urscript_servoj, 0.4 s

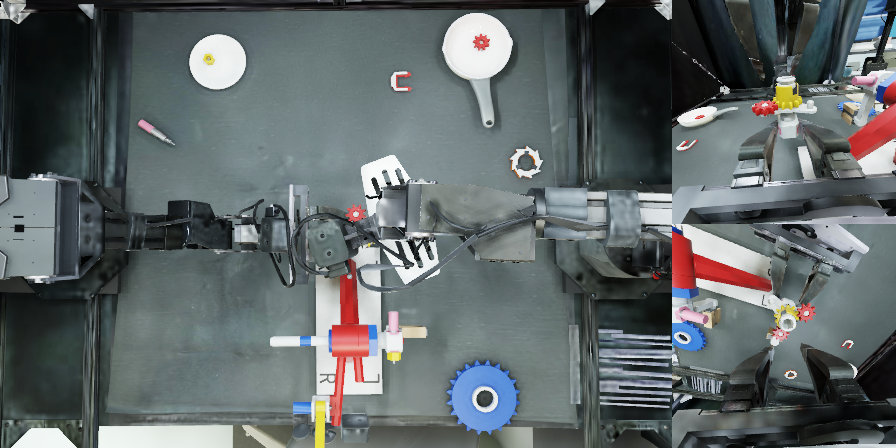R joints -4 6 1 1 80 -22, 18 -78 179, 0 2 -100, 94 33 0, 40. L joints 1 26 44 0 -72 0, 6 -35 104, 0 -100 1, -100 0 0, 28. Camera -21 -3 832, 6 1 -100, 0 -100 -1
servoj([-0.0631, 0.1068, 0.0251, 0.0128, 1.3985, -0.3875]) # right
rq_move(90) # right
servoj([0.0206, 0.4505, 0.7739, 0.0075, -1.2555, -0.0016]) # left
rq_move(138) # left

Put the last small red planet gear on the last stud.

servoj([-0.2247, 0.0506, 0.1468, 0.0124, 1.3470, -0.6460]) # right
rq_move(63) # right
rq_move(255) # left
